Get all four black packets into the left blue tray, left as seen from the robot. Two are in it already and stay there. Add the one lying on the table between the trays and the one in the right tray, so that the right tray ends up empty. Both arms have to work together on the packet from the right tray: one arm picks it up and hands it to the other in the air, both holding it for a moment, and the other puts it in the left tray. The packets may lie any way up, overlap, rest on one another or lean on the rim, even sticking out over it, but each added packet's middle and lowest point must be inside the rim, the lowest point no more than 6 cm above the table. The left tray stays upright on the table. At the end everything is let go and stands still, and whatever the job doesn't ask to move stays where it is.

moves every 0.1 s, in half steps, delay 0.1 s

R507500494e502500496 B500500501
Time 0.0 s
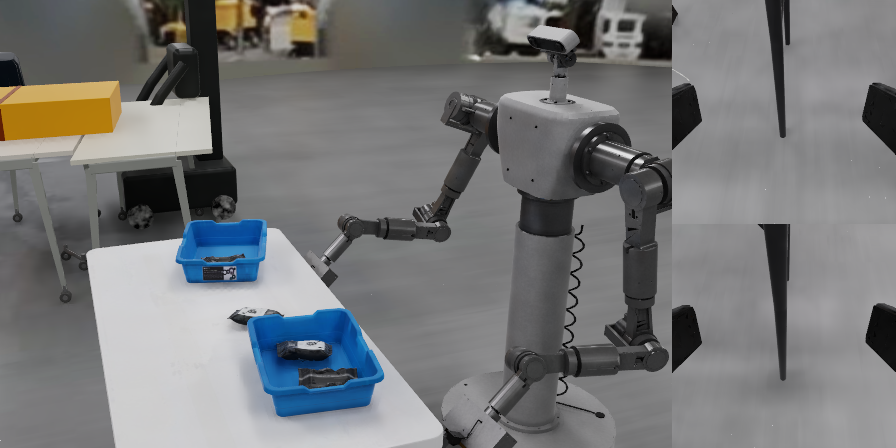C519 R457753795433568470460501592094e580709853 L554762604433567468459503591094e681712657 E500536

R527502479502498495500e504502486
R550502456507494488500e507502475
R572498440509492484500e510504463
R588488434509492484500e517504455
R601480435512494483500e521502446
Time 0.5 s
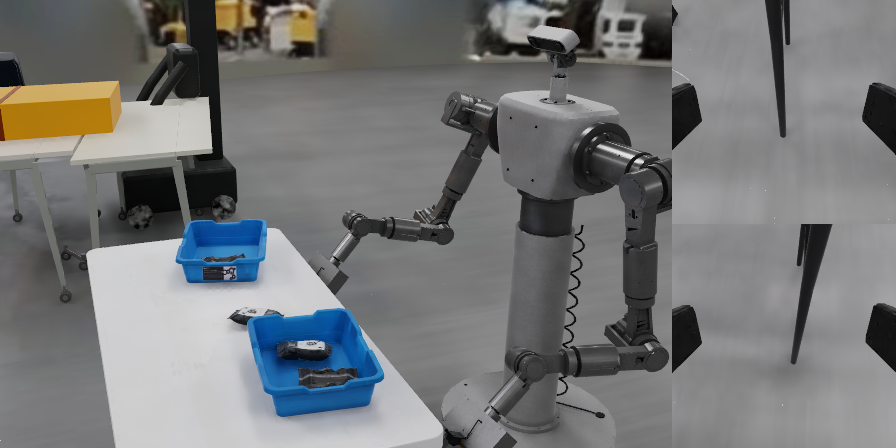C519 R469751785440575471456499590094e582710848 L554762604433567468459503591094e681712657 E500536

R612472440514498482500e522500440
R615462447514502484500e523498438
R615452461514504484500e525496439
R614446473513508486500e525494439
R610444483510512487500e526492441
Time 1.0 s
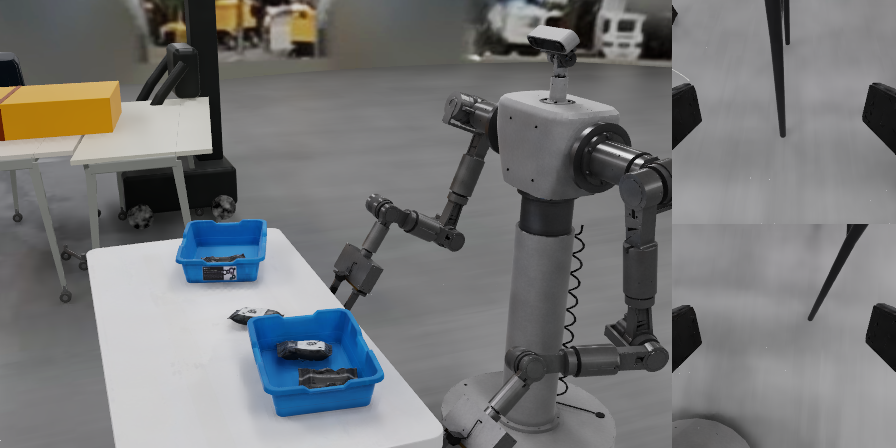C519 R499741771452586482456494590094e588709832 L554762604433567468459503591094e681712657 E500536

R604446493507514488500e523492447
R591450496505512489500e522492455
R578460501504512491500e519492462
R559470504501510494500e514494473
R534484502500506496500e508496486
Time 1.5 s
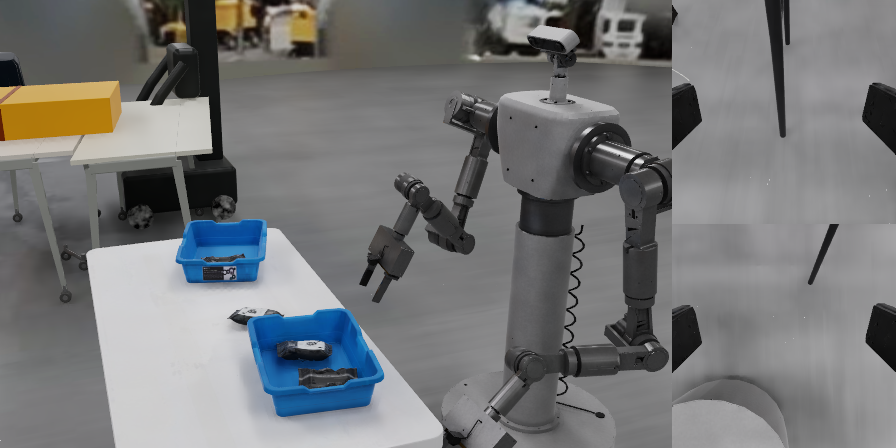C519 R525726769458590492467493594094e594707820 L554762604433567468459503591094e681712657 E500536

R514496502e503498493
R505502502
R503504503
R501504503
hold
R492496499e490498493
R461478489500502500500e463486475
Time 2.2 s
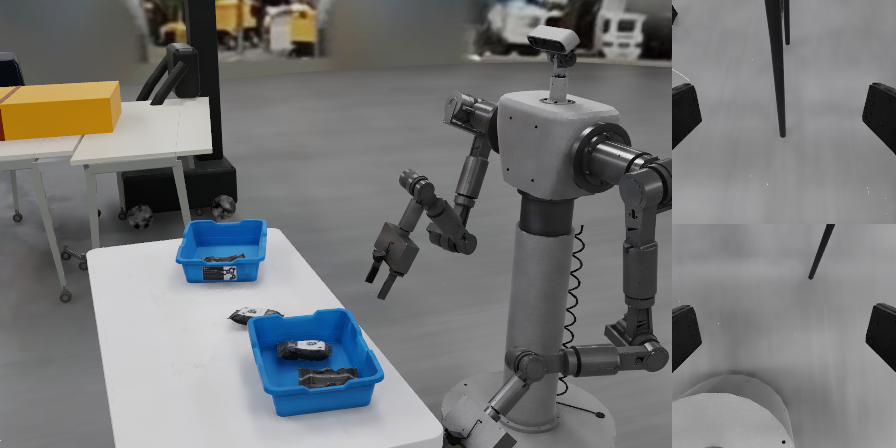C519 R526725770459591493468493595094e593706817 L554762604433567468459503591094e681712657 E500536

R423454477501506503500e430472450
R397428466499508502500e403452432
R381402457497506503500e387430418
R378376449495506502500e381408413
R390358443494504499500e382386409
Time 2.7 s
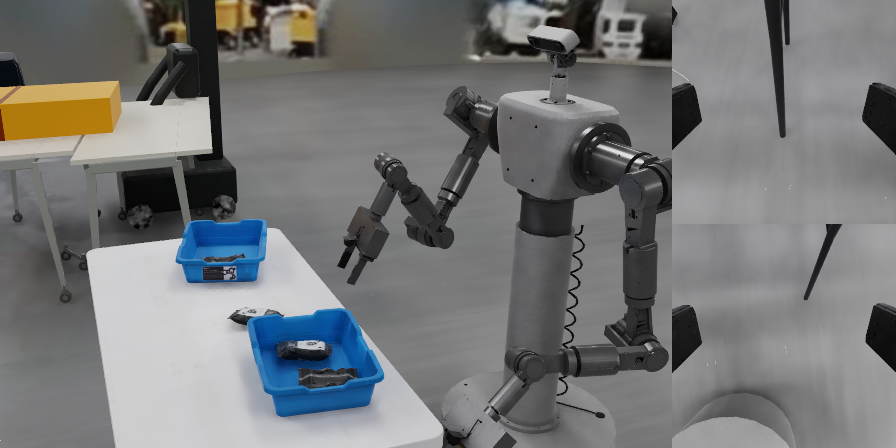C519 R499704761458590494474494596094e570690800 L554762604433567468459503591094e681712657 E500536

R408344440494500499500e395372415
R427340442494496499500e412366427
R447346446494494499500e431370439
R469366456496494500500e451386452
R484398467497494501500e469412467
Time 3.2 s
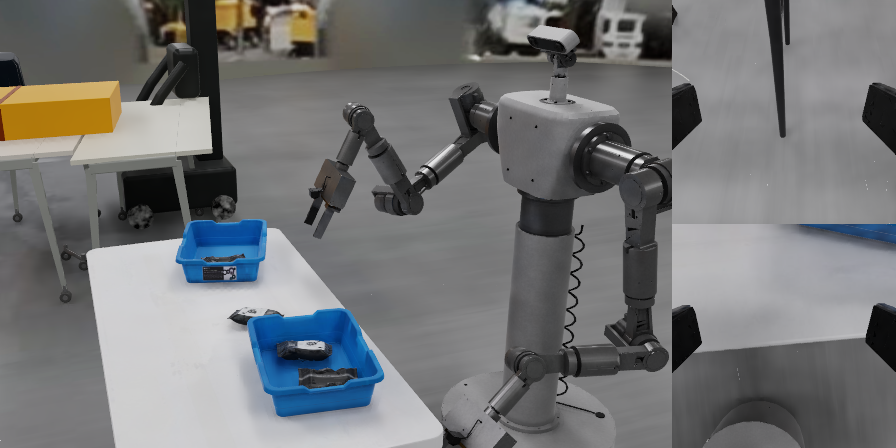C519 R481664746459590489471499596094e548661782 L554762604433567468459503591094e681712657 E500536

R494440480e484448482
R498476495e494480493
R500496500
hold
hold
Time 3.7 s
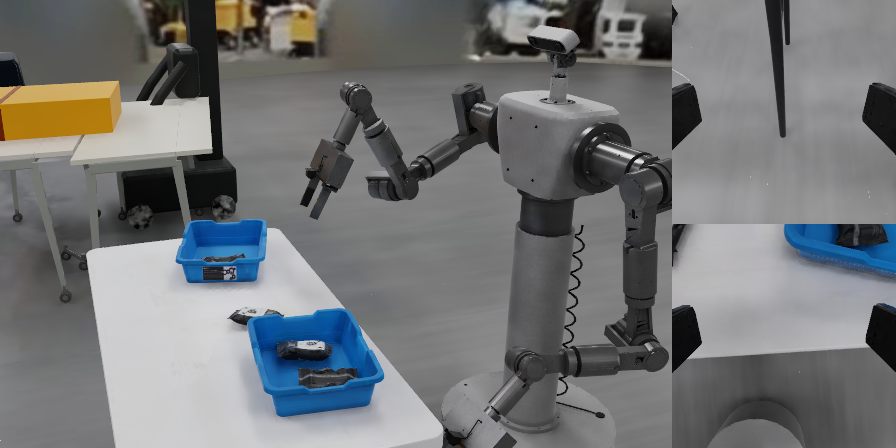C519 R480656744458590487470499595094e545651778 L554762604433567468459503591094e680711656 E500536

hold
L498498499e496500498
L496492498503500497500e490500493
L492484499505498493500e477498488
L486474498508498492500e467498481
L484464502508500491500e458496475
L484456506511502490500e453492473
L485450513513504486500e446490470
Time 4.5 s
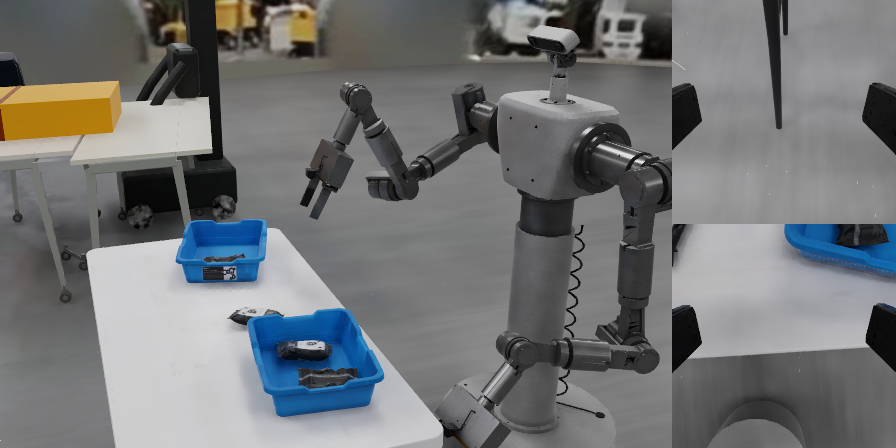C519 R480656744458590487470499595094e545651778 L551754605440575474459499591094e671710652 E500536

L488442523514506484500e440486467
L492434529513510486500e439482465
L498430534512514483500e439480465
L507428538512516483500e437476464
L514426539509518484500e441474465
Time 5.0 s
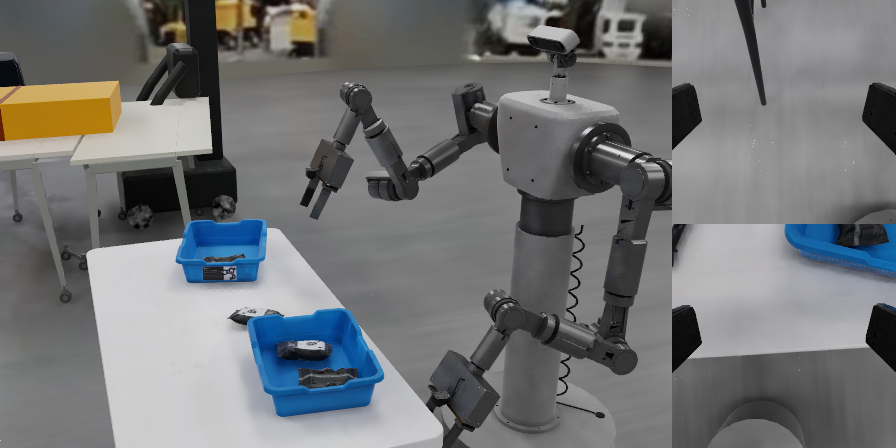C519 R480656744458590487470499595094e545651778 L551739612450585487467495594094e657706644 E500536

L522430536507520484500e442472468
L528432532505520483500e446472470
L529436528502520486500e451472472
L528446521501518487500e460476476
L526456516500516489500e467478481
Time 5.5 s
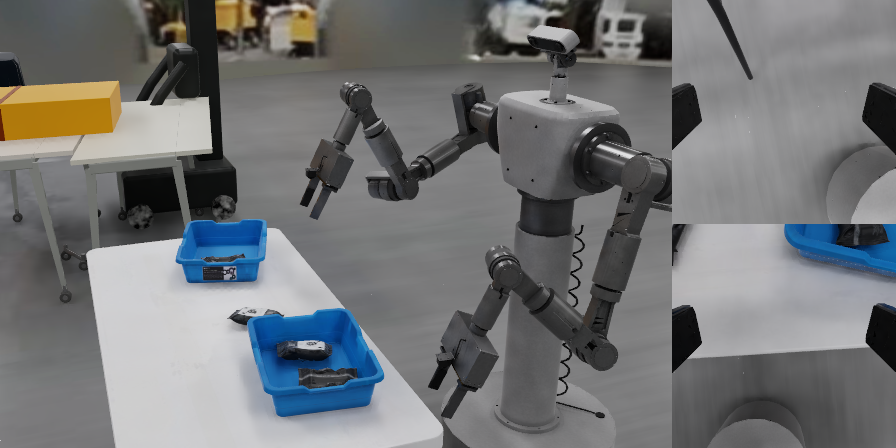C519 R480656744458590487470499595094e545651778 L559720621464593501485493599094e643699636 E500536

L521466511499512493500e475484487
L513482506500506496500e486490492
L504494502e493496495
hold
hold
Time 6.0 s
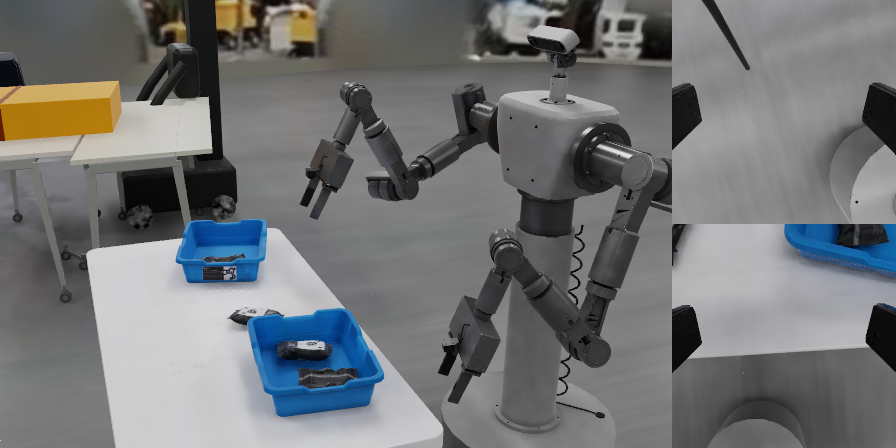C519 R480656744458590487470499595094e545651778 L562715623467594502490494599094e637695633 E500536

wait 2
L488488501e488492497
L460456507501506503500e453472493
L426410514501514507500e415444489
L405368522499518508500e386414485
L400336528498520510500e374386484
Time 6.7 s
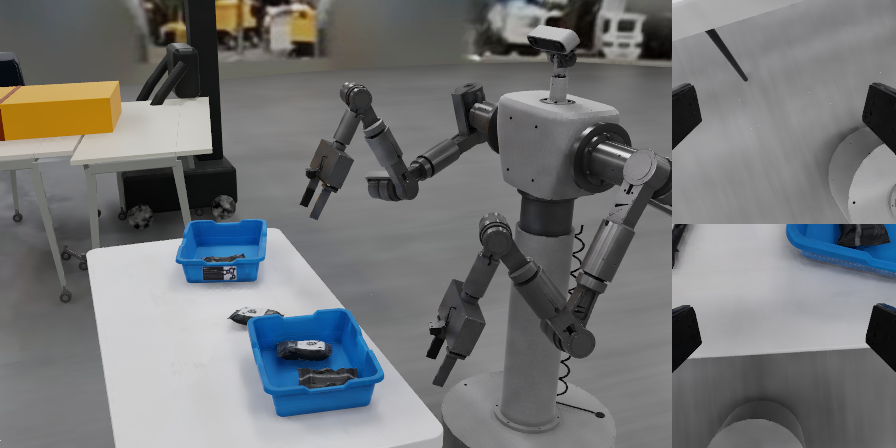C519 R480656743458590487469499595094e545651778 L549698625465593505498494600094e624683631 E500536

L406316535497524512500e378368490
L424314539493524510500e391360496
L445328537492520509500e412366501
L465364530493516506500e439392504
L482416521496510505500e466432503
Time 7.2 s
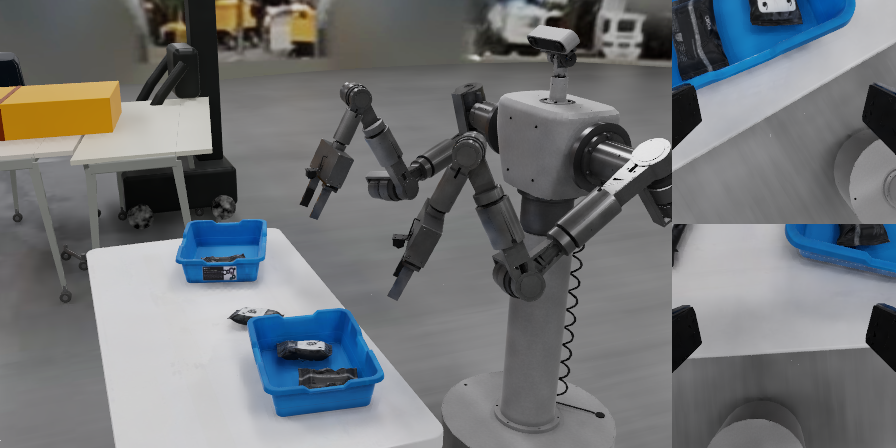C519 R480656744458590487470499595094e545651778 L531654635460591508518499598094e599654630 E500536

L494468508e488476501
L499494502
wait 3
B504497500
B508494500
B512490501
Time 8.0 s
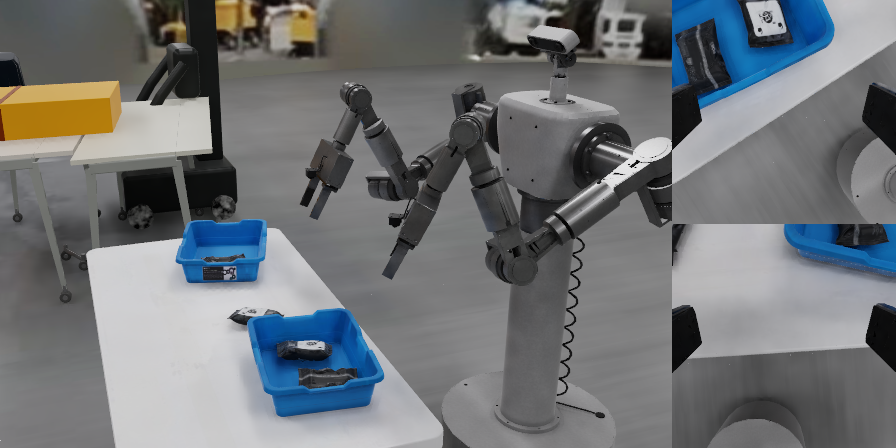C519 R480656744458590487470499595094e544651778 L530650636459591508520500598094e595647630 E500536

B514488500
B515487500
B514487500
B514488500
B514488500
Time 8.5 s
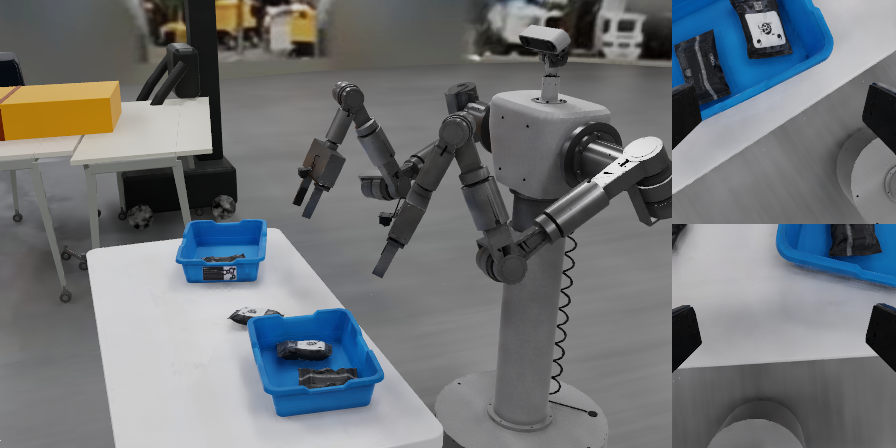C519 R475656746458590487470499595094e539651780 L524650638459591508520500598094e590647632 E500536

B515488500
B515488500
B515487500
B515487500
B514487500
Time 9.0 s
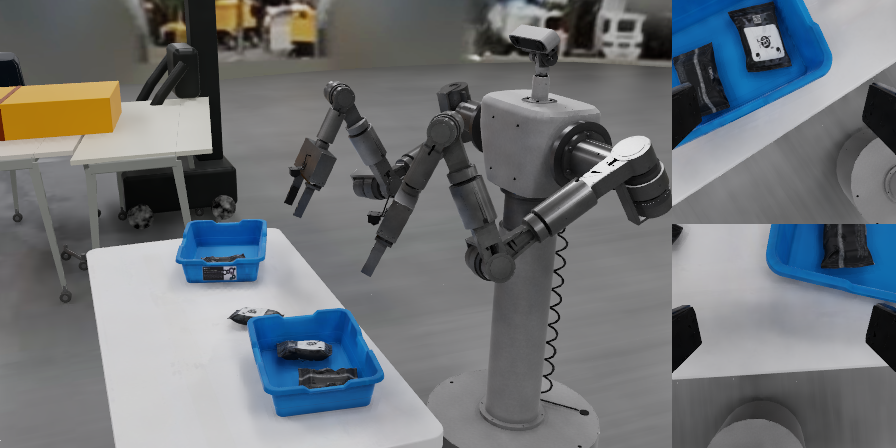C519 R469656747458590487470499595094e533651782 L519650640459591508520500598094e584647633 E500536

B514488500
B514488500
B515488500
B515488500
B515487500
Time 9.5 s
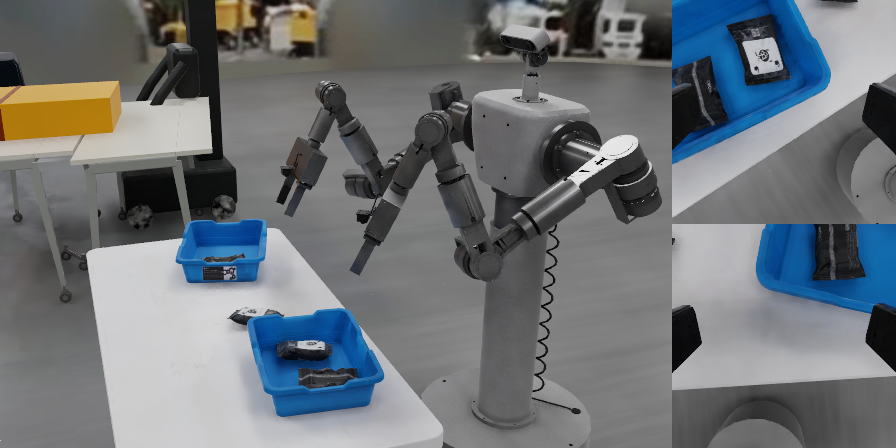C519 R463656749458590487470499595094e527651783 L513650641459591508520500598094e578647635 E500536

B515487500
B514487500
B514488500
B514488500
B515488500
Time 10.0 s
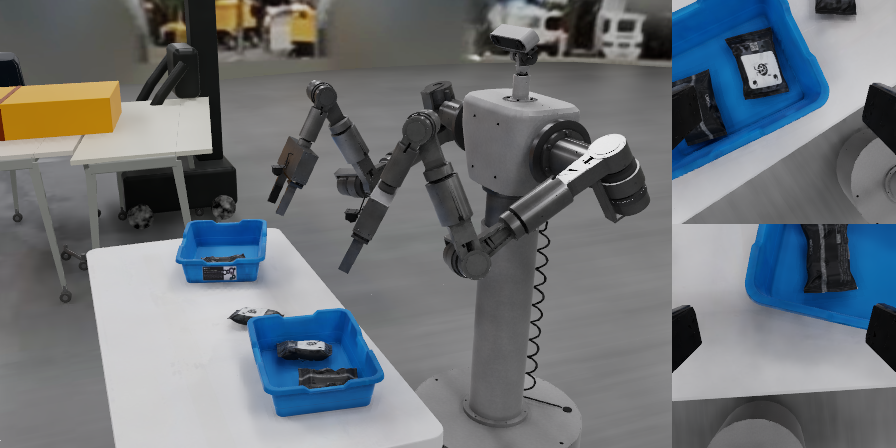C519 R457656751458590487470499595094e521651785 L506650643459591508520500598094e571647637 E500536

B515488500
B515487500
B515487500
B514487500
B514487500
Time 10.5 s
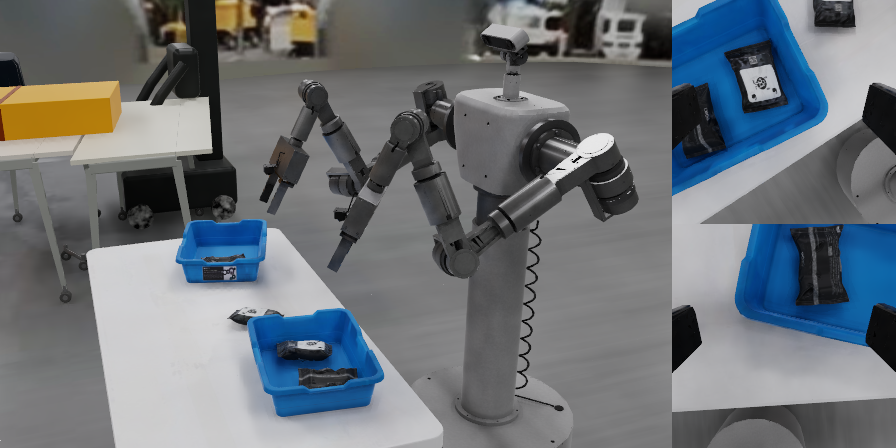C519 R451656753458590487470499595094e515651787 L500650645459591508520500598094e566647639 E500536

B514488500
B515488500
B515488500
B515488500
B515487500
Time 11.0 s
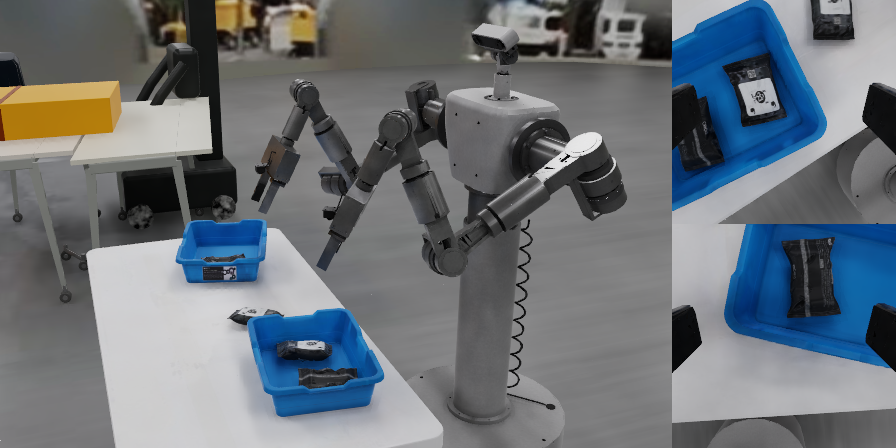C519 R445656755458590487470499595094e510651789 L495650647459591508520500598094e560647641 E500536

B514487500
B514487500
B514488500
B515488500
B515488500
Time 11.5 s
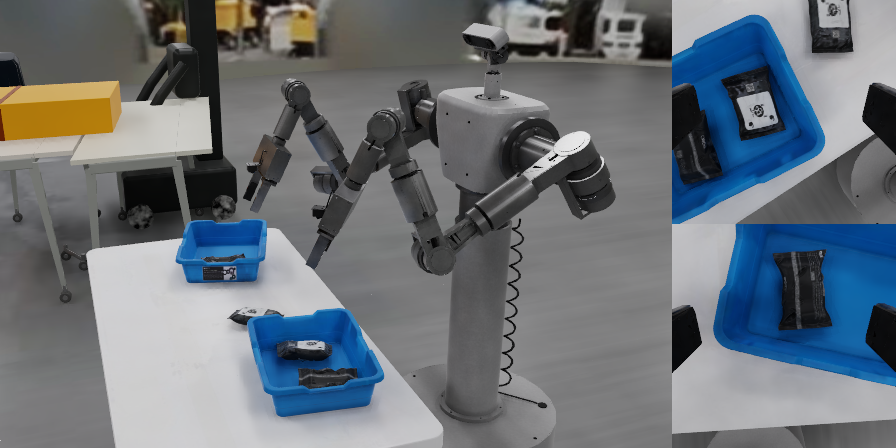C519 R439656757458590487470499595094e503651791 L489650649459591508520500598094e554647643 E500536

B515487500
B515487500
B514487500
B514488500
B514488500
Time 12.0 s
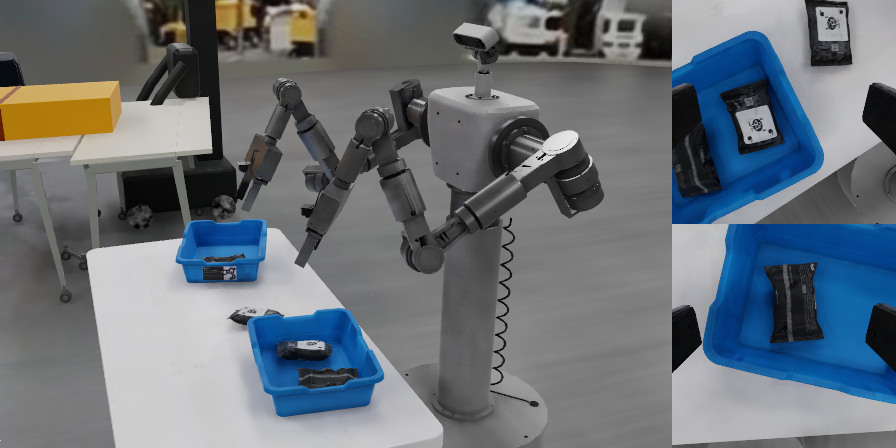C519 R434656758458590487470499595094e498651792 L483650650459591508520500598094e548647644 E500536

B515488500
B515488500
B515487500
B515487500
B511490500
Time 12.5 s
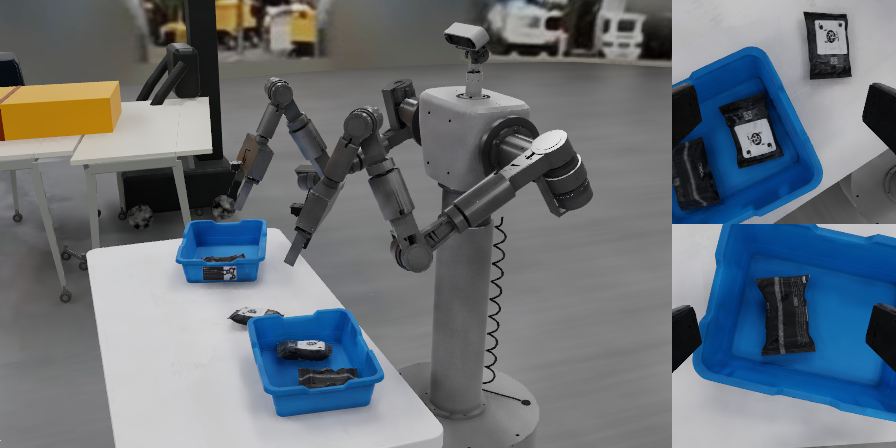C519 R428656760458590487470499595094e492651794 L477650652459591508520500598094e543647646 E500536

B507494500
hold
hold
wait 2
R496538498500496500500e507528509
R493618495500490500500e529588532
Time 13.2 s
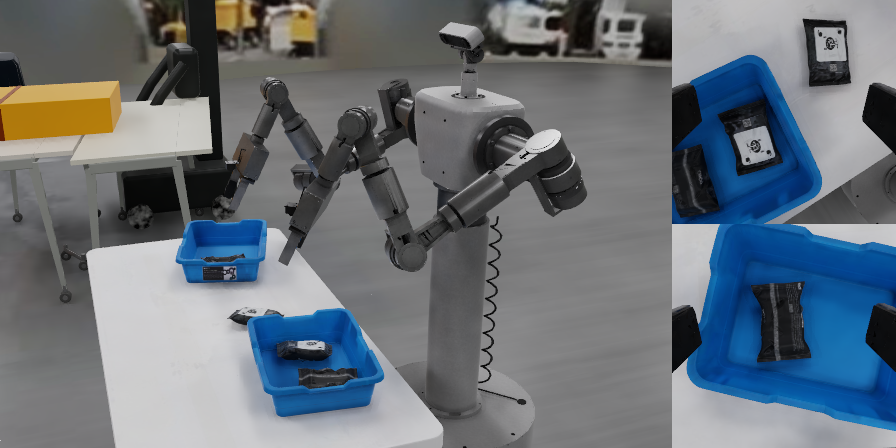C519 R425658761459590487469499595094e490653796 L475650653459591508520500598094e540647647 E500536

R502676496501486498500e553626549
R513648501499490497500e551602544
R510566502e524546519
R502514501
hold
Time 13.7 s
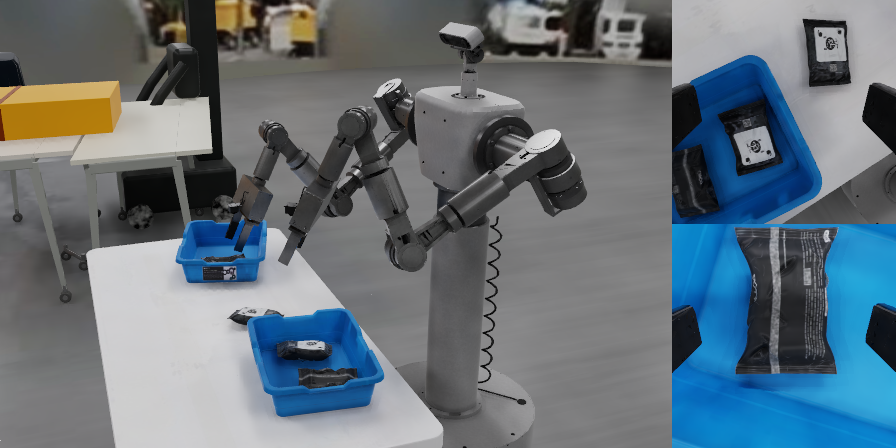C519 R426687760461591484462500592094e499672803 L475650653459591508520500598094e540648648 E500536

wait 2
L487516510501498498500e499508506
L454558536502496496500e500528524
L422604569503492497500e503552547
L408636591503490499500e508566562
L415644598497494501500e511568568
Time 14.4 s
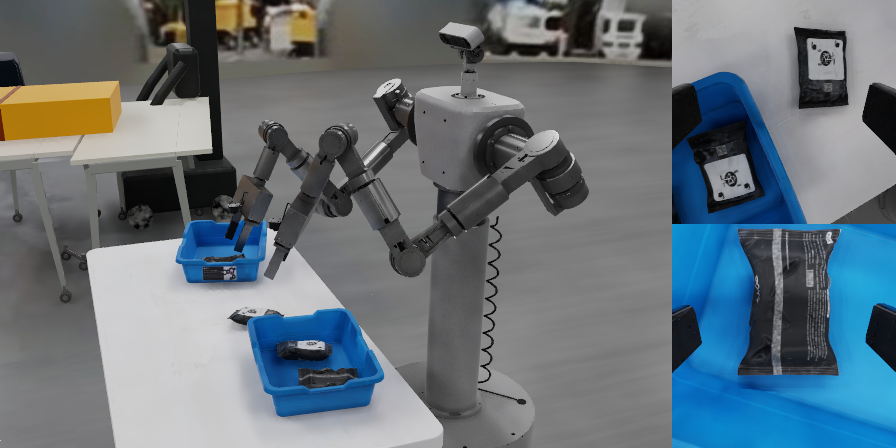C519 R426687760461591484462500592094e499672803 L463665663459591508516499599094e541654653 E500536

L436626590e513556560
L463580560499498502500e509534539
L488530523e504514515
L498506504
hold
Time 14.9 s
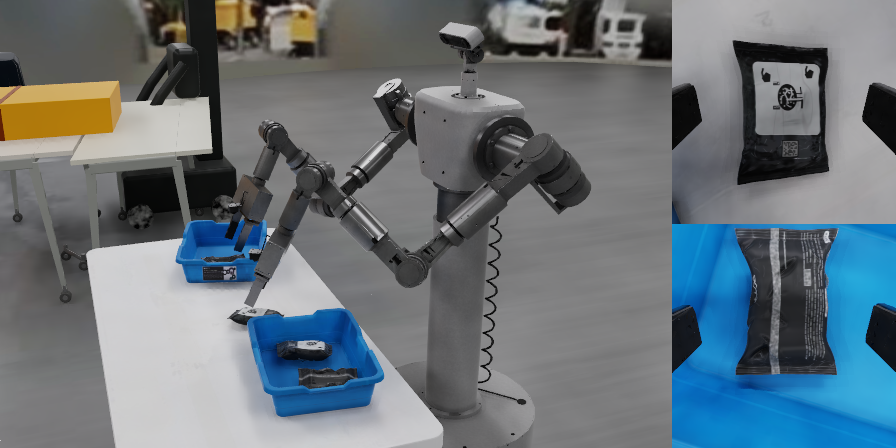C519 R426687760461591484462500592094e499672804 L451688679458591506513500599094e543665664 E500536

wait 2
R498512499 L499512502
R496522500 L497524501
R494526499e487516525 L497528501e508504477
R494528499e483516530 L497528501498498499500e508502473
R492528503 L499528497
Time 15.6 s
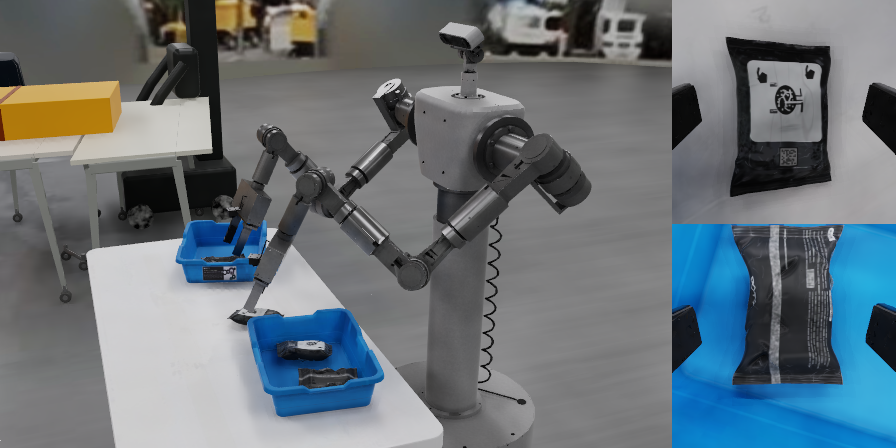C519 R425691760460590484462500593094e498674807 L450692679458591505512501599094e544666662 E500536

R497516501 L498516499
R500516500 L500518500
R500524500e490514524 L500526500e510504478
R500530500e488516527 L500530500e509504474
R499530502 L501528498
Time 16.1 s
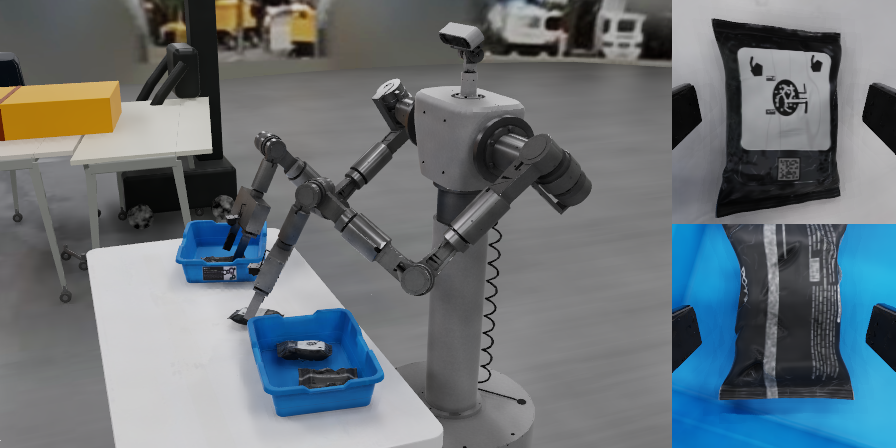C519 R424696760460590483462500593094e497677811 L450698679458591504512501599094e546668659 E500536

R501528503 L501528498
R500522500 L500522500
R500516500e490506518 L500516500
R500512500e485506520 L500512500e504498482
R499506502502498501495 L500508500501500498495e501494483
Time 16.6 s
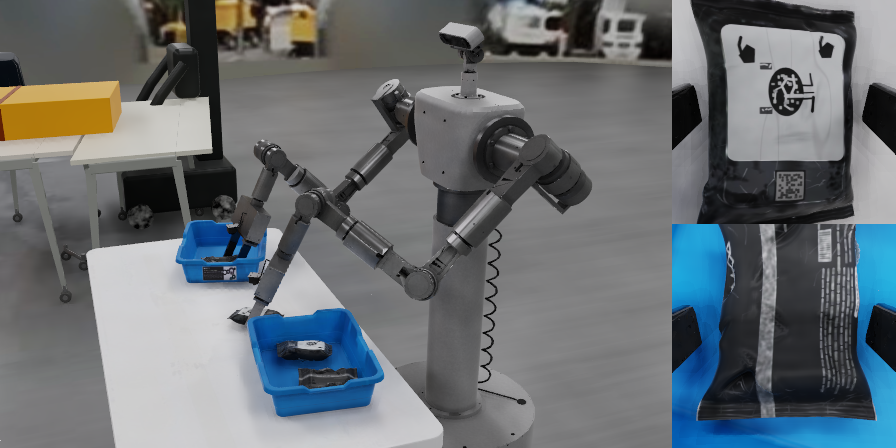C519 R424702760460590483462500593094e497681814 L450704679458591504512501599094e548670658 E500536

R500502500502500501495 L501502498500500500495
R500502500500500500490 L500500500500500500490
R500500500500500500490 L500500500500500500490
R500500500500500500490 L500502500500500500490
R500500500500500500490 L500500500500500500490
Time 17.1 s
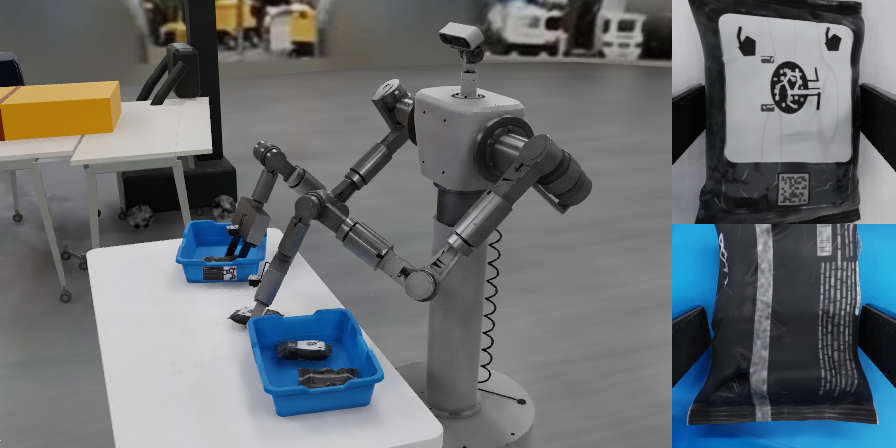C519 R424703760460590484462500592080e496681815 L450704679459591504512501599079e548669656 E500536

R500500500500500500490 L500500500500500500490
R500500500500500500490 L500500500500500500490
R500502500500500500490 L500500500500500500490
R500500500500500500490 L500502500500500500490
R500500500500500500490 L500500500500500500490
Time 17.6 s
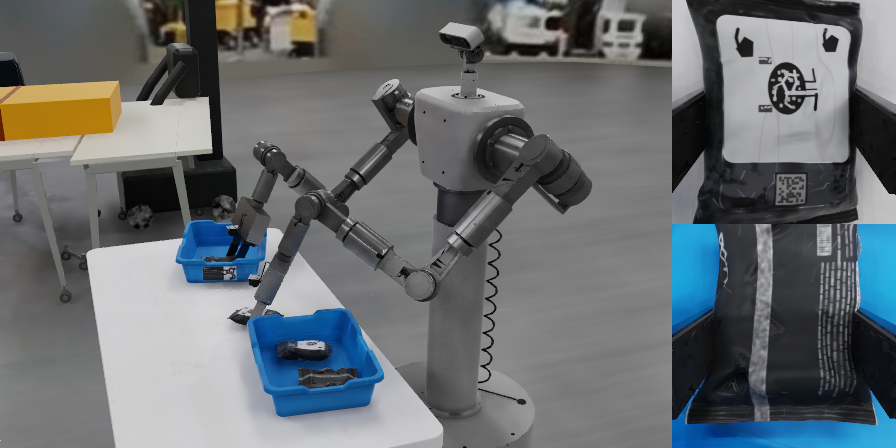C519 R424703760460590484462500592061e496681815 L450704679459591504512501599065e548669656 E500536

R500500500500500500490 L500500500500500500495
R500500500500500500490 L500500500500500500495
R500502500500500500490 L500500500500500500495
R500500500500500500495 L500500500500500500505
R500500500500500500495
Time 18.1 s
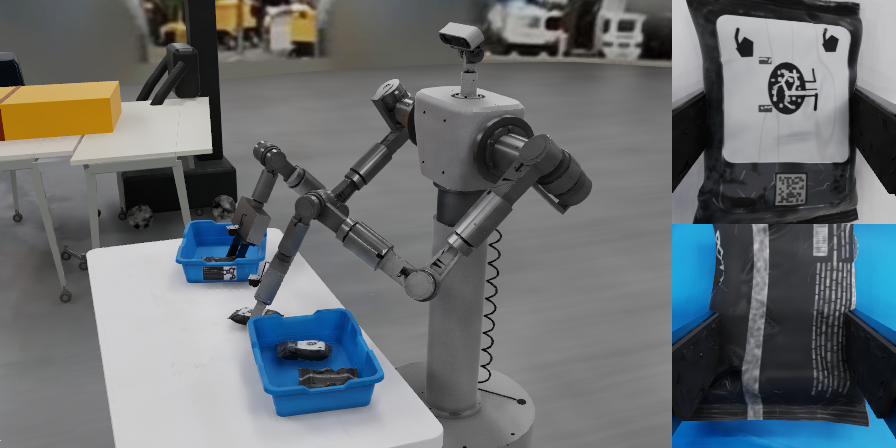C519 R424703760460590484462500592055e496681815 L450704679459591504512501599065e548669656 E500536

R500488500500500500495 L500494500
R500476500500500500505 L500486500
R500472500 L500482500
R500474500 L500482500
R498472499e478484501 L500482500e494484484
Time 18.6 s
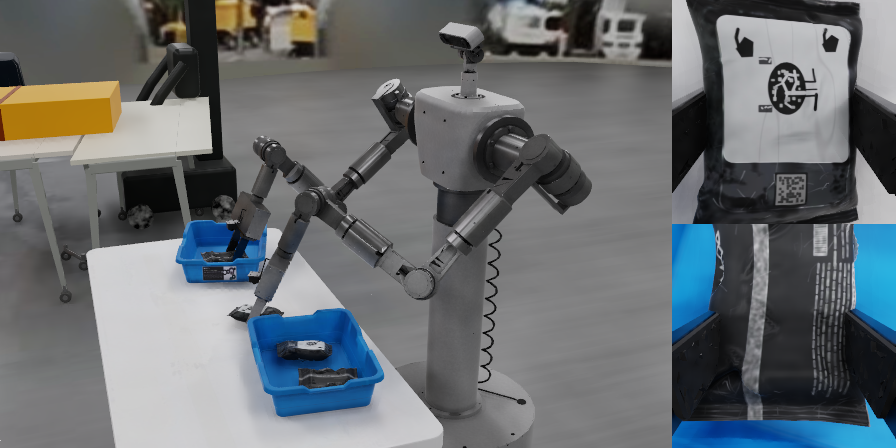C519 R424699760460590484462500592055e494679815 L450702679459591504512501599065e547668656 E500536

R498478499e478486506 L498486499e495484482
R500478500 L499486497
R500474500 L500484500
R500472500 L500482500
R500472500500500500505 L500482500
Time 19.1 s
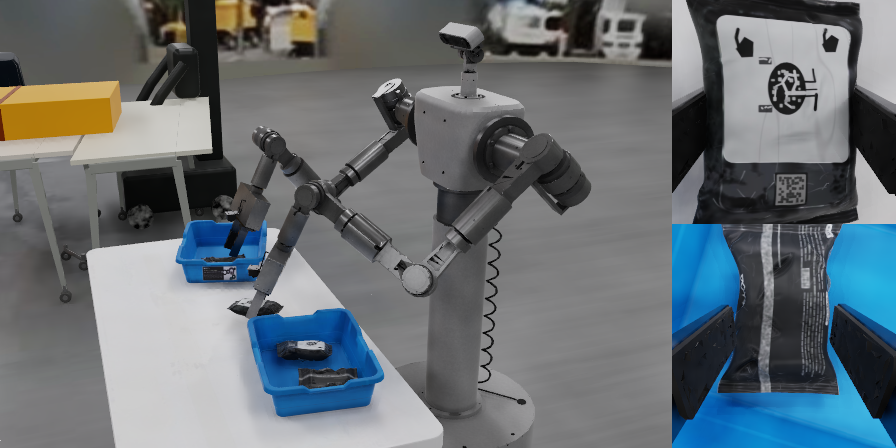C519 R424691760460590484462499593052e490675814 L450697679459591504512501599065e546665654 E500536

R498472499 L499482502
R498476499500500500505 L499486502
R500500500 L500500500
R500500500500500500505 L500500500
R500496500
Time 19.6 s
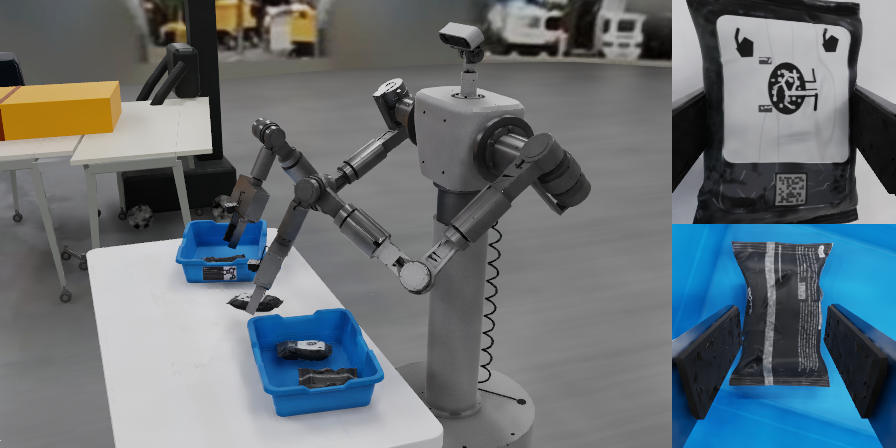C519 R424687760461591484462500593043e488672813 L450695679459591504512501599065e545663653 E500536

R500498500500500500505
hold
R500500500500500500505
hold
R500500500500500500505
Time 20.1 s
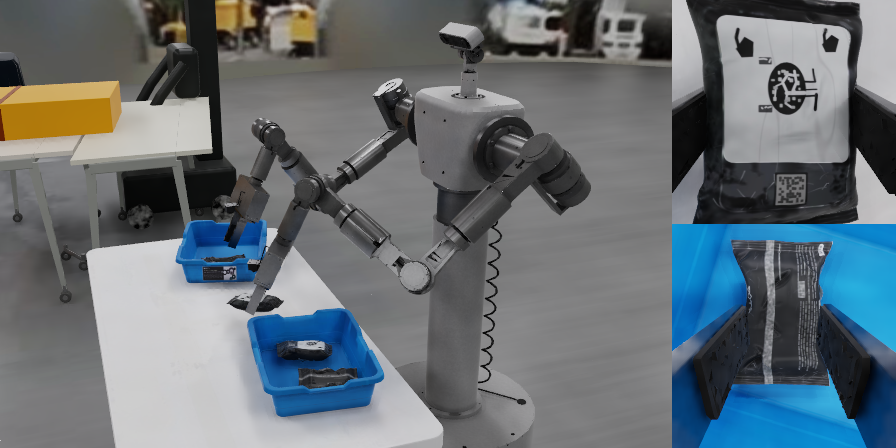C519 R424687760460590484462500593037e488672813 L450695679459591504512501599065e545663653 E500536

hold
R500500500500500500505
hold
R500500500500500500505
hold
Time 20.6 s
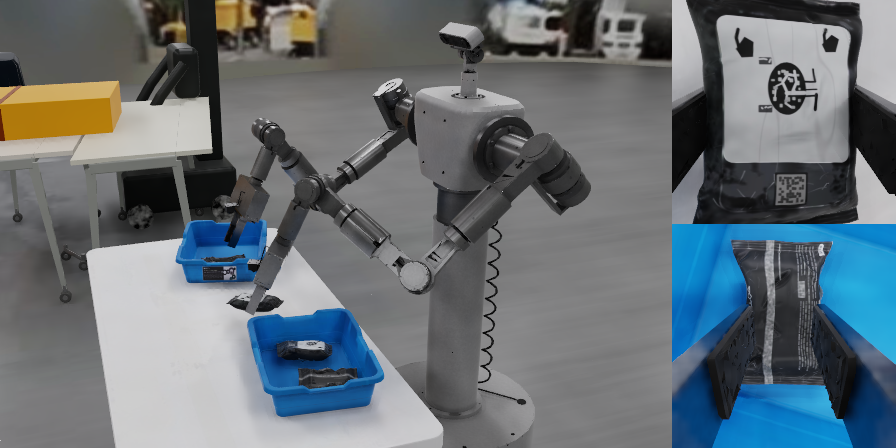C519 R424687760460590484462500593029e488672813 L450695679459591504512501599065e545663653 E500536

R500502500500500500505
hold
R500500500500500500505
hold
R500500500500500500505
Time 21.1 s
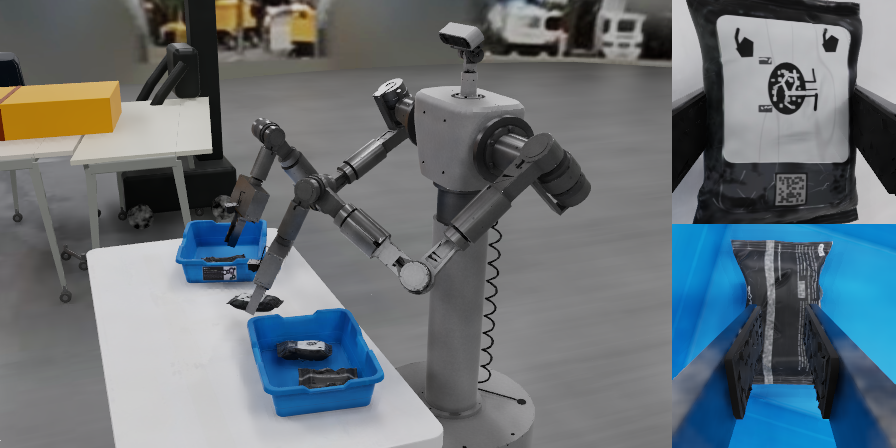C519 R424687760460590484462500593022e488672813 L450695679459591504512501599065e545663653 E500536

hold
R500500500500500500505
hold
R500500500500500500505
hold
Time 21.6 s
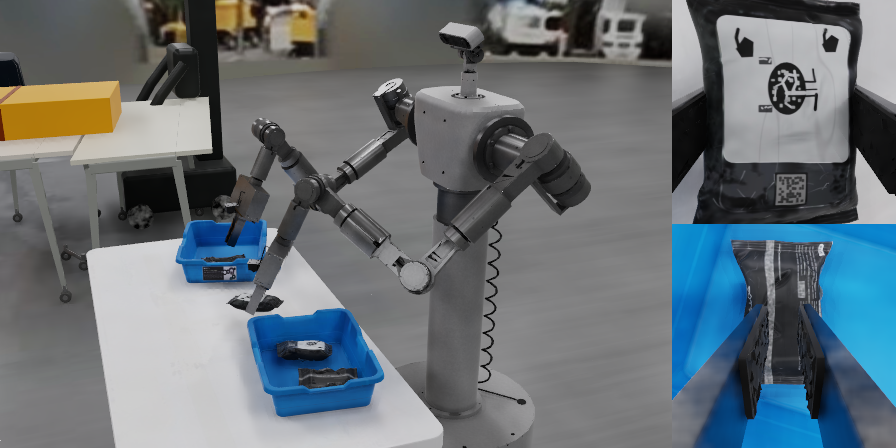C519 R424687760460590484462500593014e488672813 L450695679459591504512501599065e545663653 E500536

R500500500500500500505
hold
R500502500500500500505
hold
R500500500500500500505
